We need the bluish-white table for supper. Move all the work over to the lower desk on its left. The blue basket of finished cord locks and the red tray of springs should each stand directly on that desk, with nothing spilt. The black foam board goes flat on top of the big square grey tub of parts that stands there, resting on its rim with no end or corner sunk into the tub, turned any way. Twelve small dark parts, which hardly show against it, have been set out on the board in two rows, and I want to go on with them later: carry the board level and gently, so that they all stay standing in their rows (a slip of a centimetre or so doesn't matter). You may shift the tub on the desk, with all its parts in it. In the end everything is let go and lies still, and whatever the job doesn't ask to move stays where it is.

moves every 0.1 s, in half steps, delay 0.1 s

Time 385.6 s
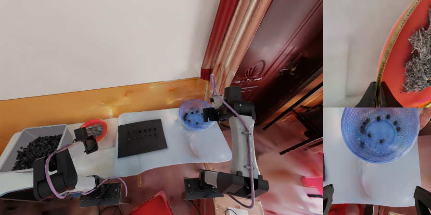C552 R568645349497588548600500506090 L382716339480588542462453580004

L440556543512494503496
L457548536512498505496
L471534534512500505496
L475530528512502503496
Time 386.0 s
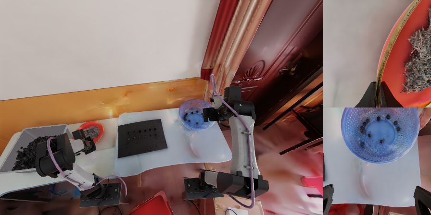C552 R568645349497588548600500506090 L373727342476588541457452577004

L480526522510500503496
L482526517506500501496
L491518513
L493510511
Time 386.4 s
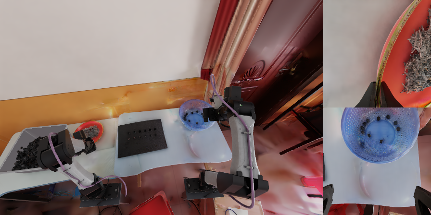C552 R568645349497588548600500506090 L371732344475586543457450575004

L495506508
L495506506
L498508504
L498510502
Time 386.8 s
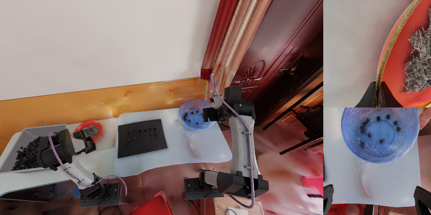C552 R568645349497588548600500506090 L370731345474586544457449574004

L500508502
L502504502
hold
hold
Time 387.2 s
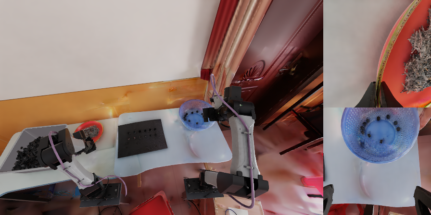C552 R568645349497588548600500506090 L370732345475586544457449574004

hold
hold
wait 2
R488512497495508506460 L500502498500500500528
R476522496491514513460 L500502498500500500528
